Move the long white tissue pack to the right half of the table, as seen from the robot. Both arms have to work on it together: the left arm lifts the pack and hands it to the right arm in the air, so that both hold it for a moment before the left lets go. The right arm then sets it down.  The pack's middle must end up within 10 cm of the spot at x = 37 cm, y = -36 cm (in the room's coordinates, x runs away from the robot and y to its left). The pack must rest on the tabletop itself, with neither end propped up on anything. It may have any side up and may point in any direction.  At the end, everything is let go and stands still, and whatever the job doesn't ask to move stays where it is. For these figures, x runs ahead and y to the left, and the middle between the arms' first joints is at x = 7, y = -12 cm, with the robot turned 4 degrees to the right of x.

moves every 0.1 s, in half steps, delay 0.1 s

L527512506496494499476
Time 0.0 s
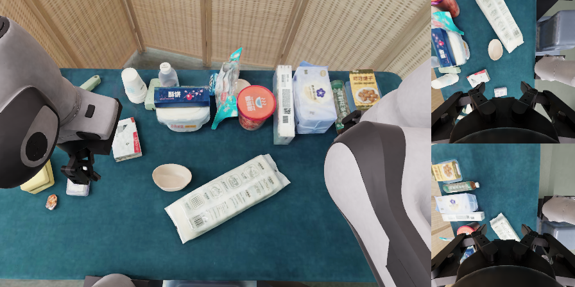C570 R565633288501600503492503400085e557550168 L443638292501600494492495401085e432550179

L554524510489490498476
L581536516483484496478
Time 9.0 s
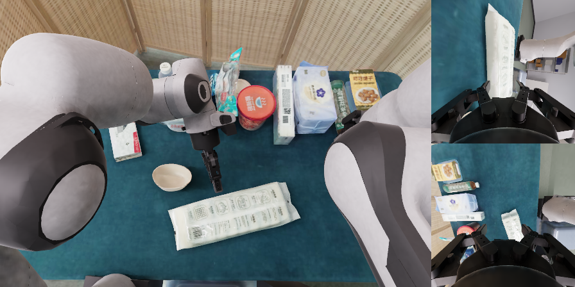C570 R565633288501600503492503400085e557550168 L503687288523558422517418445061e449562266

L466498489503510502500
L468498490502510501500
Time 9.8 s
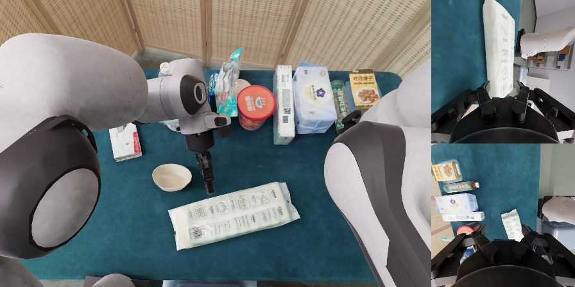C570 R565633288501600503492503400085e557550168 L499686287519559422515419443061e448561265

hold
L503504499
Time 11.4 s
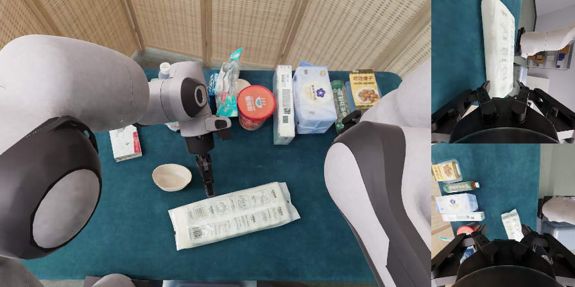C570 R565633288501600503492503400085e557550168 L498688285518558421515419443061e449561265

L518568462495496497500
L521552468496494495500
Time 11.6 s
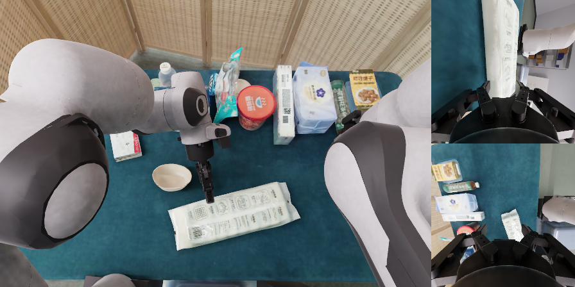C570 R565633288501600503492503400085e557550168 L498694281517557420515418445061e450563267

L525536473499494494500
L526524479502492494500
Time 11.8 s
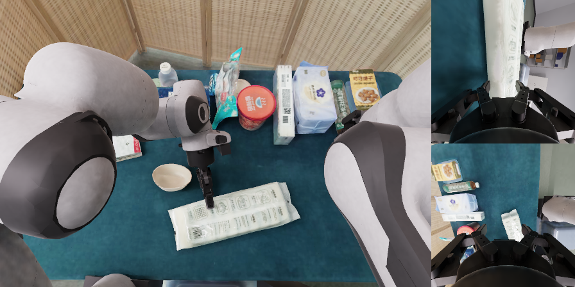C570 R565633288501600503492503400085e557550168 L498698278516556419515417446061e451565269

L524514485502492494500
L523512487502492494500
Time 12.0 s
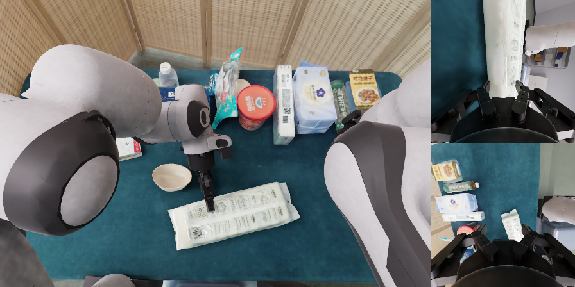C570 R565633288501600503492503400085e557550168 L499699277516556419515417446061e451566270

L522512488502492494500
L523514487502490494500
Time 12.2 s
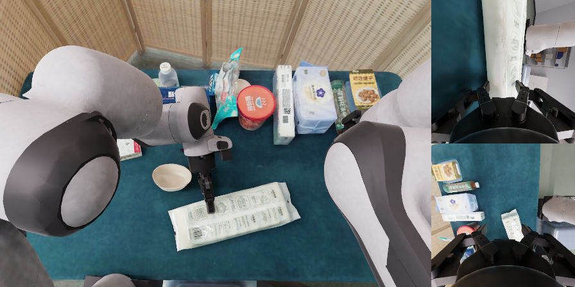C570 R565633288501600503492503400085e557550168 L499700276516556419514417446061e451566270

L524516485502490494500
L524518485502490494500
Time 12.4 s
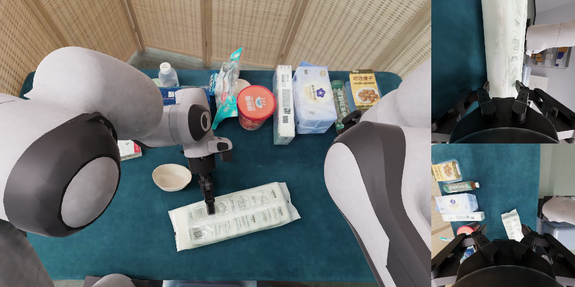C570 R565633288501600503492503400085e557550168 L499701275516556419514417446061e451566270

L524514490501492496500
L523512494501492496500
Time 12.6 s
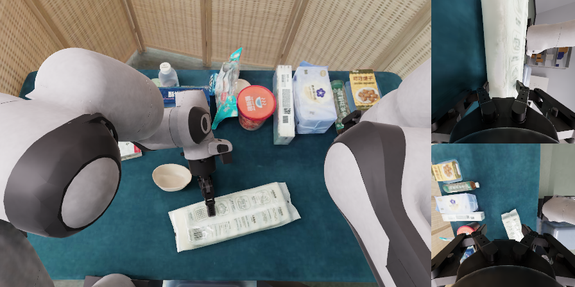C570 R565633288501600503492503400085e557550168 L499701274516556419514417446061e451566270

L522510496501492496500
L522510496501492496500
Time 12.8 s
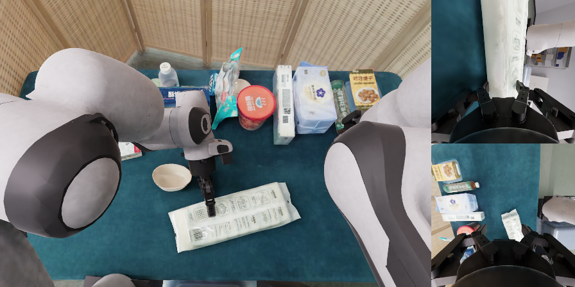C570 R565633288501600503492503400085e557550168 L499701274516556419514417446061e451566270

L522510496501492496460
L522510496501492496460
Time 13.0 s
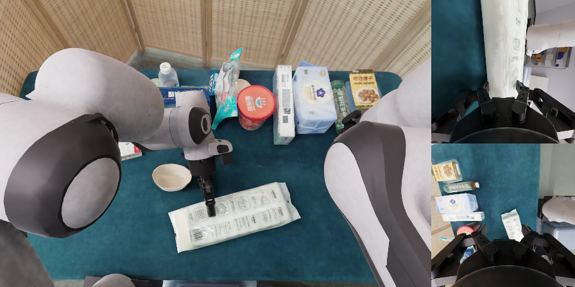C570 R565633288501600503492503400085e557550168 L500701274517556419515417446060e451566270

L519510496501494496460
L511508498501496496460
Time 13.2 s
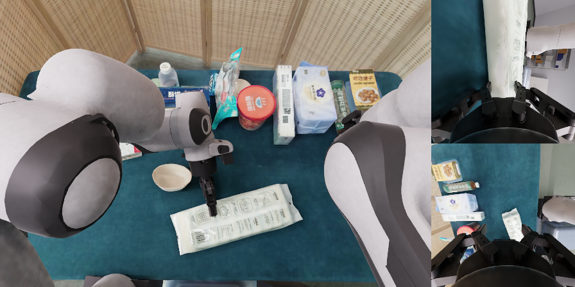C570 R565633288501600503492503400085e557550168 L501702273518556419515417446049e452566270

L505508503501496498460
L501508506503498499460
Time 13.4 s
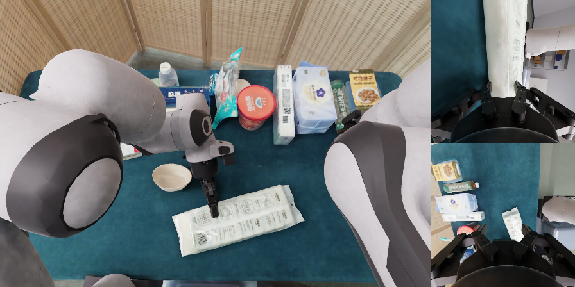C570 R565633288501600503492503400085e557550168 L502702273520555419514417447049e452566270

L501508506
L501506506
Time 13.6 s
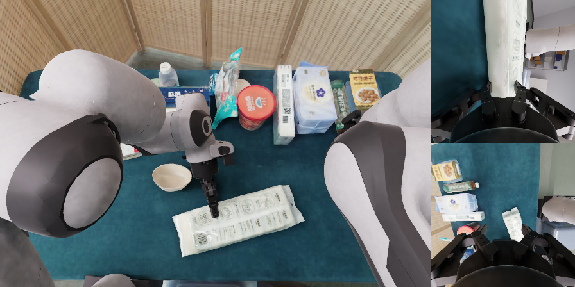C570 R565633288501600503492503400085e558550168 L502702273520555419514417447049e452566270

L501506506
L500506507
L500506507
L500506507
L500506507
L498506506
L498506506
L498506506
L498506506
R481510518487500505500 L503484507
R458522537474500509500 L504462508
R455524542471502512500 L504456508
R442534557461502515500 L498430513513504502490
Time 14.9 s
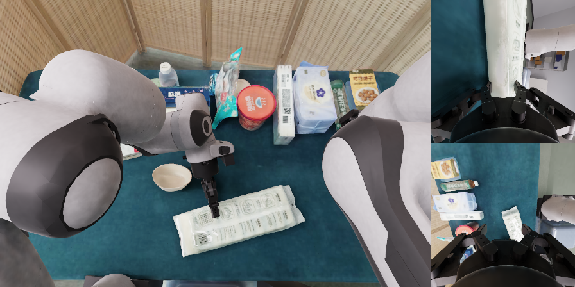C570 R563633289499600499493499400085e558549171 L503701273521556419514417446049e452566269

R434542566454504515500 L492402516525508505490
R441538559459504514500 L485400512525508505490
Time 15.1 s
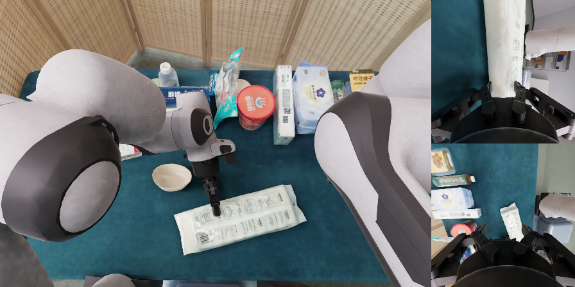C570 R558636292496599489494489401085e559545183 L504699275521559422513419443048e452563267

R436540563457504514500 L474386509530512508490
R430542561456504516500 L463382509535514512490
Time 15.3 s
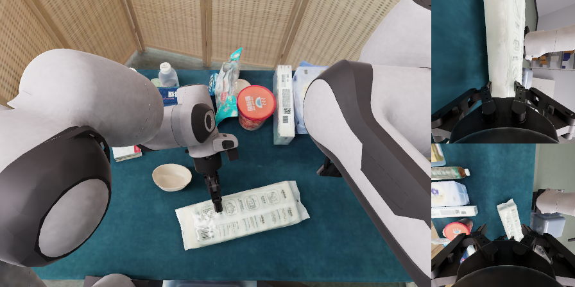C570 R555638295494598482494482402085e559543191 L505695277520563425512422439048e451560263

R440532549461504515500 L461400505530512513490
R435534550459504514500 L452402511533514515490
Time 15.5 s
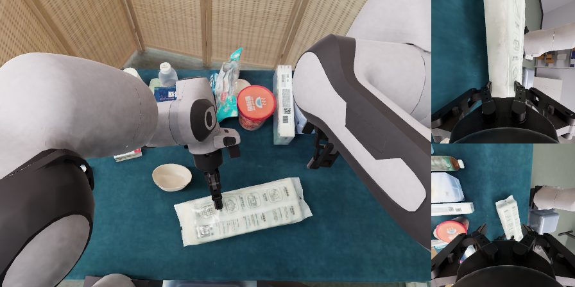C570 R551641299491596473494472404085e559542202 L504688278519568429511427432048e450555256

R429538551457506514500 L444404518537514517490
R437532544462506513500 L447420515530512516490
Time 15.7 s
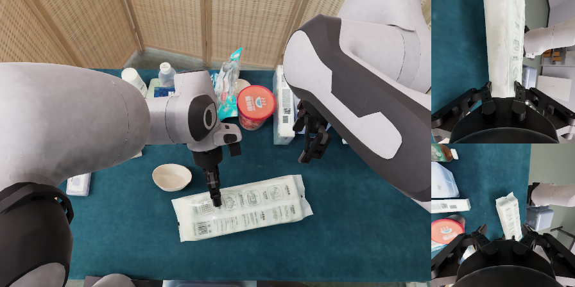C570 R547643301488593465495464407085e559542211 L503683280517574434509433427047e449551249

R430538542459504514500 L441418523532512517490
R424544541456504516500 L433420532537514517460
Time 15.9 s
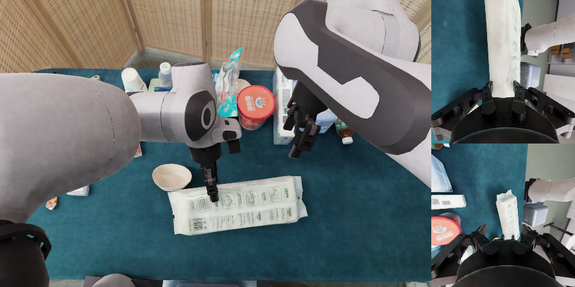C570 R542646304484588455496454411085e559544223 L501677283514580441508440420040e447547241

R434536533462504513500 L438432528532512517460
R432542526462504513500 L432438536532510517460
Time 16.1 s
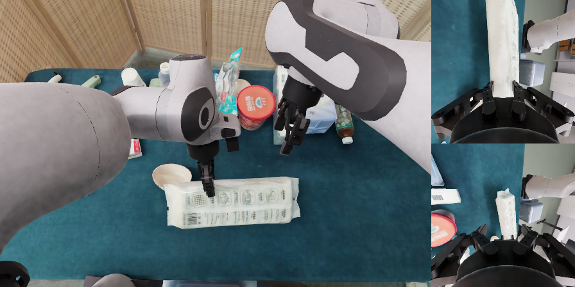C570 R538648305482584449497447415085e558546229 L499674285511584447506446416040e447546237

R432542519462504513500 L428446539530508516460
R434538511465506513500 L427452540530508516490
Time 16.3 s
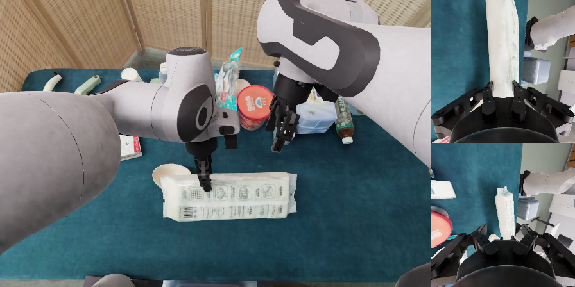C570 R534651307480579442499440420085e558549237 L497671289509588453505453412040e446545233

R450526510473504508500 L436460527522506515490
R459522504476504508500 L447468510514504512490
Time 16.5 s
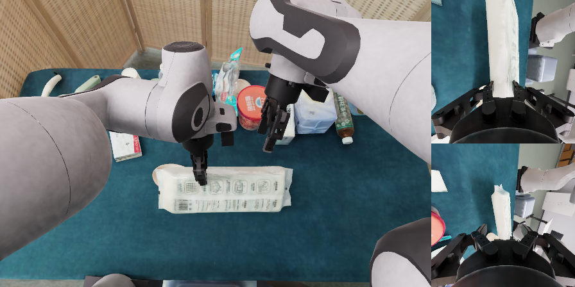C570 R530654307477573436500434425085e557552243 L494669292507591459504459409040e445544230

R463516497478504507500 L458474498507504512490
R466512494480506508500 L462478496503502509490
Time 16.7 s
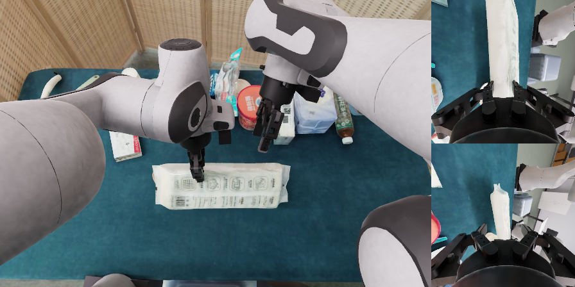C570 R528656307477570432501431428085e557554247 L493668293506592462504461408040e444543228

R468512493481506507500 L465478495503502509490
R470512494484504506500 L465478495503502509490
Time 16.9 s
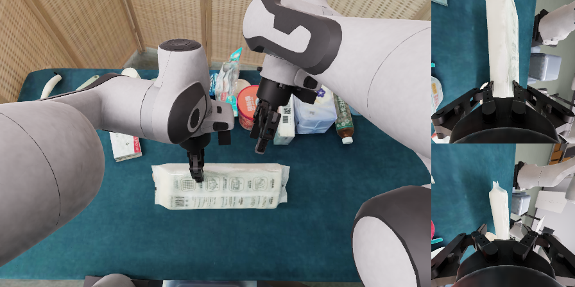C570 R526657306475567430502428431085e557555249 L492668293506592462504462408040e444543227

R472510495484504506500 L469478496502502508490
R472510498485504504500 L477480492500500507490
